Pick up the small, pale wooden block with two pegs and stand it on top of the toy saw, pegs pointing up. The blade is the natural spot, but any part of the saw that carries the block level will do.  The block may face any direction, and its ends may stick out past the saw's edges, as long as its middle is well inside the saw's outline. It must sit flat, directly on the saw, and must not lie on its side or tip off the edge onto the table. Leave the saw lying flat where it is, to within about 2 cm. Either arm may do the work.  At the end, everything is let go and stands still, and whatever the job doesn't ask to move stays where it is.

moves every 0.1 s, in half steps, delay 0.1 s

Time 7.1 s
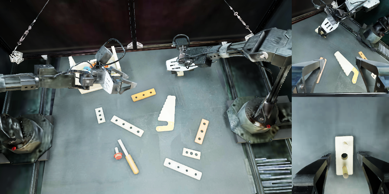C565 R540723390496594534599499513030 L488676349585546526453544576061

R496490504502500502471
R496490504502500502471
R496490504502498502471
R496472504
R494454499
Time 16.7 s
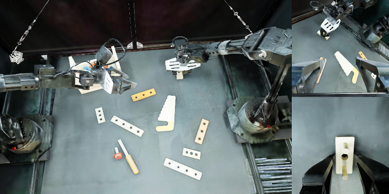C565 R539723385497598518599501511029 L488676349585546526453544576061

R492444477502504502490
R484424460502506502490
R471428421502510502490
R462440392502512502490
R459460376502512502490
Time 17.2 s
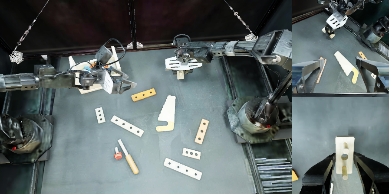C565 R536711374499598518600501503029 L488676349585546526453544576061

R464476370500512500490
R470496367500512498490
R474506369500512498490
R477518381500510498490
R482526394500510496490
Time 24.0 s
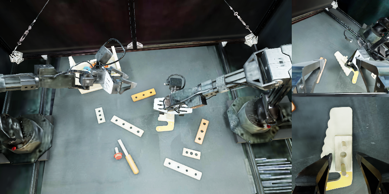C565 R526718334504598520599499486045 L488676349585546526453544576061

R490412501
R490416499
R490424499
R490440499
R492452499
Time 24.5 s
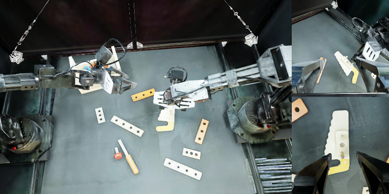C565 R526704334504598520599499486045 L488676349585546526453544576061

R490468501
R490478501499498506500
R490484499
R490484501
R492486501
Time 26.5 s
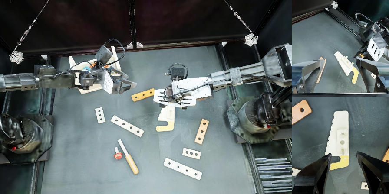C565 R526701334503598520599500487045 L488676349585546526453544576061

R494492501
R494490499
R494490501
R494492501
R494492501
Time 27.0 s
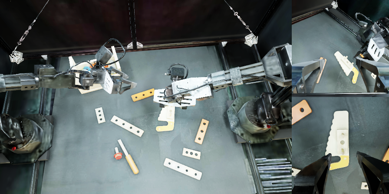C565 R526701334503598520599500487045 L488676349585546526453544576061

R492492501
R494490499
R494490501
R494490501
R494492501
R494492501
R494492501
R494492501
R492492501
R494494499
done
